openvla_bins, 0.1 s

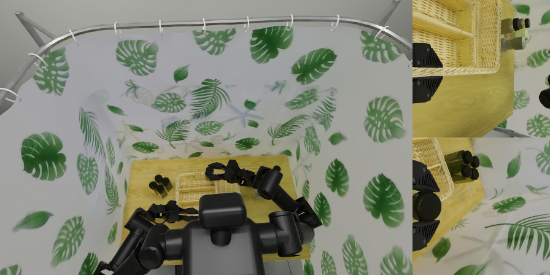R 14 182 1141, -81 -3 59, 40 -76 51, 45. L -48 426 1127, 87 21 44, 8 83 -56, 13. Camera 1245, -2 -56 -83

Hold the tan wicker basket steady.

107 129 129 128 118 112 71 128 128 128 128 128 128 16
